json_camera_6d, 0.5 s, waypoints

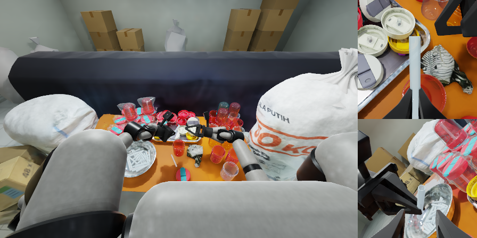R 47 52 672, -98 -18 13, 11 9 99, 30. L -31 79 674, 65 18 74, 63 42 -65, 6. Base. Camera 721, -1 -72 -70
{"right": {"position": [0.047, 0.052, 0.672], "rotation": [0.186, -0.980, 0.072, 0.111, 0.094, 0.989], "gripper": 0.030}, "left": {"position": [-0.031, 0.079, 0.674], "rotation": [0.428, -0.889, -0.163, 0.630, 0.423, -0.651], "gripper": 0.006}, "base": [0.000, 0.000, 0.000]}

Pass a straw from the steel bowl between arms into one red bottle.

{"right": {"position": [0.002, 0.046, 0.679], "rotation": [0.186, -0.978, 0.096, 0.091, 0.115, 0.989], "gripper": 0.029}, "left": {"position": [-0.031, 0.079, 0.674], "rotation": [0.428, -0.889, -0.163, 0.631, 0.422, -0.651], "gripper": 0.000}, "base": [0.000, 0.000, 0.000]}
